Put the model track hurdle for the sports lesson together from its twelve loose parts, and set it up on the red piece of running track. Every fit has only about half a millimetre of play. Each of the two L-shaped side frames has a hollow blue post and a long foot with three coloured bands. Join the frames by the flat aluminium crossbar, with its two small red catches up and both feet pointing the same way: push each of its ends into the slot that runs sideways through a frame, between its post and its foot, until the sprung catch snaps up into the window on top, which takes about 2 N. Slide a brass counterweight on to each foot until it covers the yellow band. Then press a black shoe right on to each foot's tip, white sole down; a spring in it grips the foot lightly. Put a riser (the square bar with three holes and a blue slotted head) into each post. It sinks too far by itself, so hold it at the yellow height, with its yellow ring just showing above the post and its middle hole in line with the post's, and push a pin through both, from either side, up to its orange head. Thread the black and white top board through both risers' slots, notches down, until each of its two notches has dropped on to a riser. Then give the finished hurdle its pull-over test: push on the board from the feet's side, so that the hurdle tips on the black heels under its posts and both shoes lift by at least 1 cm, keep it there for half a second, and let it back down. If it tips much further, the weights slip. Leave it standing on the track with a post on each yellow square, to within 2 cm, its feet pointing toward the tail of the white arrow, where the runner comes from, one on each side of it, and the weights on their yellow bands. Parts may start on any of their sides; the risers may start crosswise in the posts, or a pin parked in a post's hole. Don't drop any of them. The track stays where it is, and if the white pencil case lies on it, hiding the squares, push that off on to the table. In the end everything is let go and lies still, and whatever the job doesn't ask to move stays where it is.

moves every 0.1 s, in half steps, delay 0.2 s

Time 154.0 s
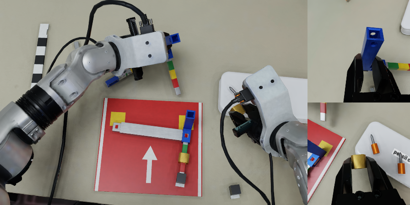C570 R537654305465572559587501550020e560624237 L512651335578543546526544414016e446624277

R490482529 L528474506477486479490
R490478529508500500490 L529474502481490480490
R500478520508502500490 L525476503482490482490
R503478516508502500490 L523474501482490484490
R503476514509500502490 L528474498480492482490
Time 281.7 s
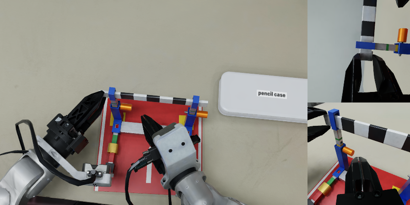C570 R496649299452521585587500549000e555631237 L481643307564503577498600497019e421636235

R493510516
R493508514
R495508513
R492508512502502500500
R494508512
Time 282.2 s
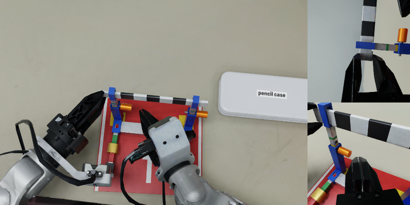C570 R495652303455522586589499546000e552634239 L481643307564503577498600497019e421636235

R496504509
R499502504
hold
R495498497
R495496497
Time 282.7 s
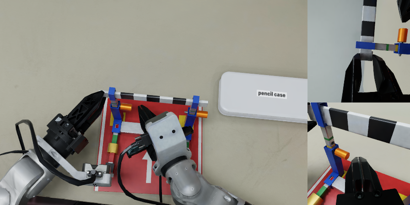C570 R494653306457522587589499545000e550635240 L481643307564503577498600497019e421636235

R497498497
hold
hold
hold
hold
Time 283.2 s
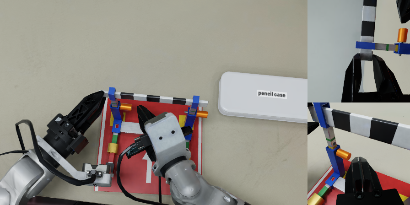C570 R494653305456522587589499546000e550636240 L481643307564503577498600497019e421636235

R494502501
R491502504498498502500
R489504505
R493504506
R493500504
R493500504
R494500501
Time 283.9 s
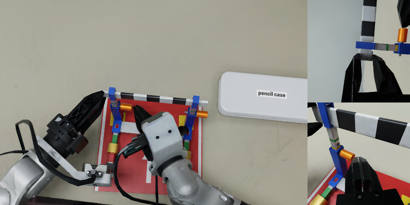C570 R492653306455521587589500546000e549636240 L481643307564503577498600497019e421636235

R496502501
hold
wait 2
L500500500498500502517
L500500500498500502517
L500500500500500500514
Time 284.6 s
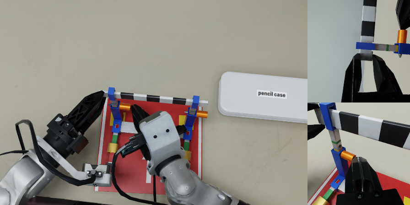C570 R491653306455521587589500546000e549636241 L481643307564504577498600497020e421636235

hold
hold
hold
hold
R513496487 L483500496
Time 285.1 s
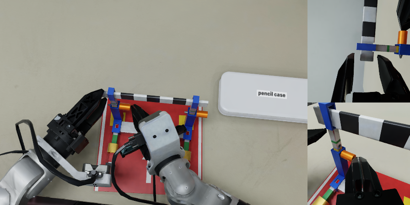C570 R491653306455521587589500546000e549636241 L481643307564504577498600497035e420636235

R525492476 L465500491
R529468465 L452496478
R523448466 L456490469
R518442469 L463486465
R508462480 L481484478
R505472493 L485486479
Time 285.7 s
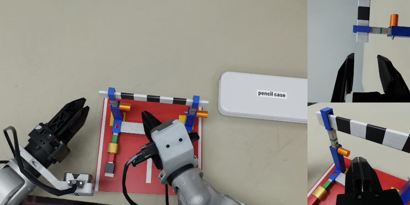C570 R496648301455522587589499546000e554633238 L473644303563506577496600496035e416631230

R505478503 L485488477
R508480506 L482490475
R508484506 L487490480
R507486505 L490490484
R507488505 L490492484
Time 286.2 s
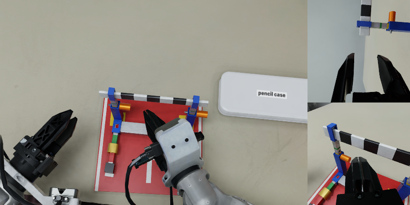C570 R497642300454521586588500547000e557629237 L468643298563505577497600497035e413626225

R507488505 L490494484
R507488505 L491494486
R507488505 L491494488
R505492503 L496496491
R505494503 L499498494
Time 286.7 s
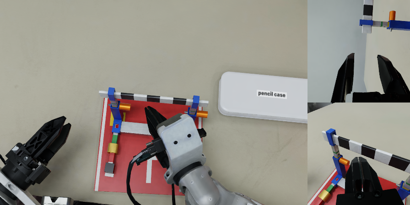C570 R498640300454521586588500547000e557628238 L466642295563504577497600498035e412623222

R505496503
R504496501
R504498501
R504498501
R504498501
hold
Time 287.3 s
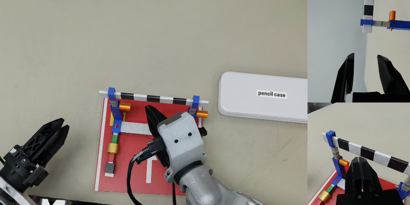C570 R498639301454521586588500547000e558628238 L466641294563503577497600498035e412622221

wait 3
R501500506
R501500514
R502500520
R500500520
R502500518
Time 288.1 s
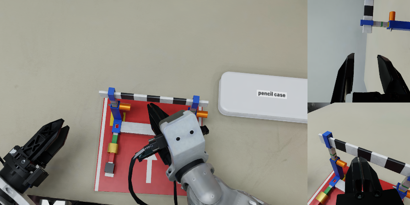C570 R499639302455521587589499546000e558627238 L466641294564503577498600498035e412622221

R502498520
R502496516
R502496516
R502496518
R502496516
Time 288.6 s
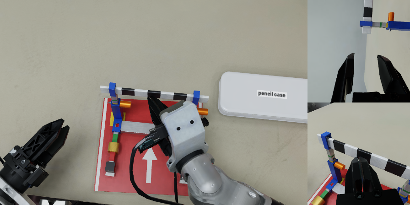C570 R499640305454522586588500547000e557627240 L466641294564503577498600498035e412622221

R502496516
R502496516
R501496514
R502496510
R501496506
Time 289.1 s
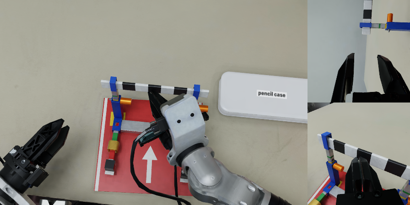C570 R499640307455522586589500547000e556627241 L466641294564503577498600498035e412622221

R501496506
R501496504
R501496504
R499496504
R500496502
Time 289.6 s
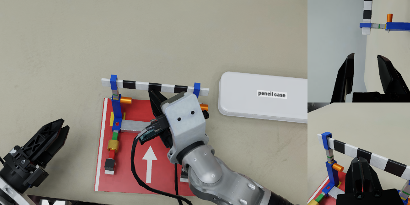C570 R499640308454522586588500547000e556627242 L466641294564503577498600498035e412622221

R500498502
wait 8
R501500496
R500498490
R499498486
R497502484
R498504484
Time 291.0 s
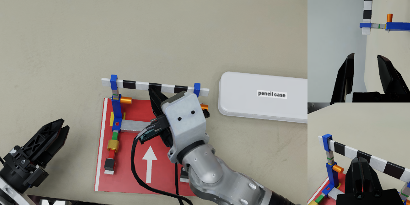C570 R499639308454521587588499547000e556627242 L466641294564503577498600498035e412622221

R498504482
R498504482
R496504482
R497504484
R497506484
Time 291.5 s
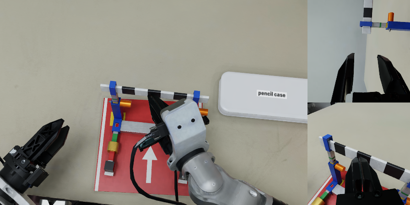C570 R499639305454521587588500547000e557627240 L466641294564503577498600498035e412622221

R499506486
R499506486
R499506486
R496504482
R495504487
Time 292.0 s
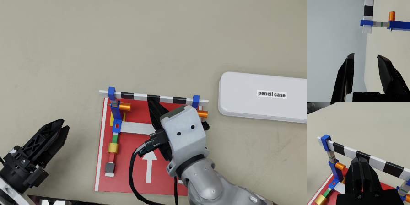C570 R499639303455521587589500546000e558627239 L466641294564503577498600498035e412622221

R496504491
R497506495
R497504495
R497506495
R497506495
R497504497
R497500497
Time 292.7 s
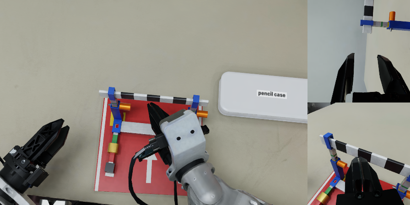C570 R499639301455521587589500546000e558627238 L466641294564503577498600498035e412622221

hold
hold
hold
hold
R504502483
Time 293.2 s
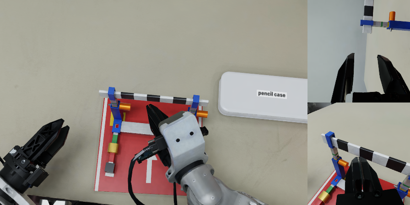C570 R498639301454521586588500547000e558627237 L466641294564503577498600498035e412622221

R508502463
R536502461498496498540
R559500470497494497540
R575500479495492497530
R572496482496490501510
R575498487496492501500
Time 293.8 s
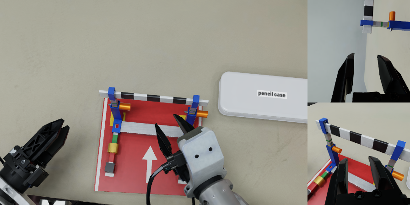C570 R507641294455525585588498547035e563622230 L466641294564503577498600498035e412622221

R572498492496494501500
R551496497
R544496496498496502500
R540500497498496500500
R547502498
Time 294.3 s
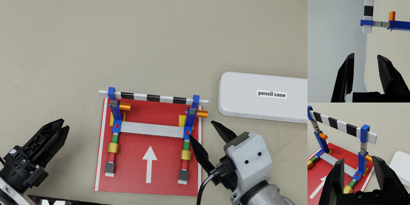C570 R520642291450528582585499553040e567610221 L466641294564503577498600498035e412622221

R539500499498500498500
R534500498
R529500500
R527500500498500500500
R525500501
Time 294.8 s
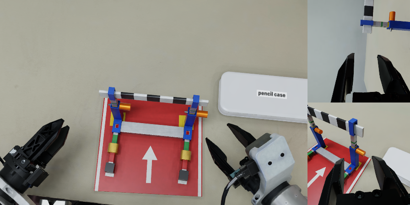C570 R527642290448530580584500555040e567606218 L466641294564503577498600498035e412622221

R527502500
R525502501498502498500
R521500501
R515500501
R511500502
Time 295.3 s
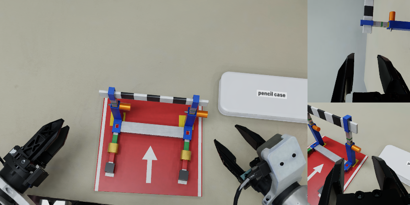C570 R530642290447531579583500556040e567605218 L466641294564503577498600498035e412622221

R511500502
R511500502
R511500502
R507500503
R504500501
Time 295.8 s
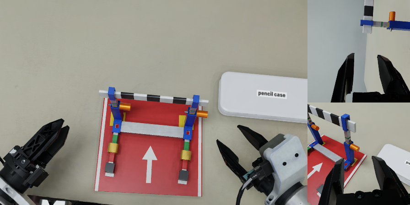C570 R531642290447531579583500556040e567605218 L466641294564503577498600498035e412622221

hold
hold
hold
hold
hold
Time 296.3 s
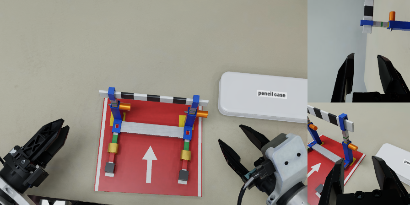C570 R532642290448531579584500555040e567605218 L466641294564503577498600498035e412622221

hold
hold
hold
hold
hold
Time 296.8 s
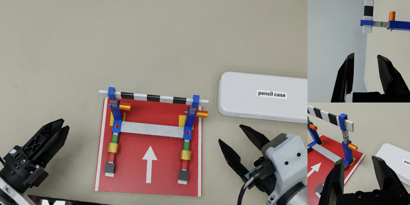C570 R532642290448531579584500555040e567605217 L466641294564503577498600498035e412622221

hold
hold
hold
hold
hold
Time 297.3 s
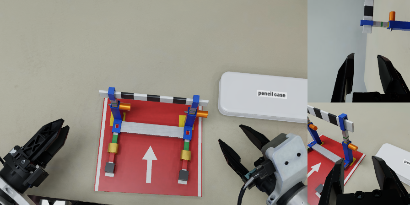C570 R532642290448531579584500555040e567604217 L466641294564503577498600498035e412622221

done
